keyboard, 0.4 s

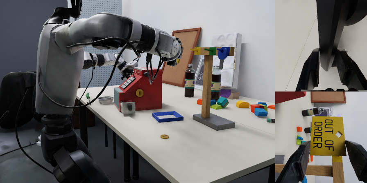R 135 18 768, 34 17 93, 24 -97 8, 58. L -5 180 1187, 66 74 -9, -53 39 -75, 24. Camera 259, 0 19 98, 100 1 0

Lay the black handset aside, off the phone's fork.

R> d13 f3 s12 i1 q1 l3 x41 L> a4 f22 w43 i26 q2 j10 x24
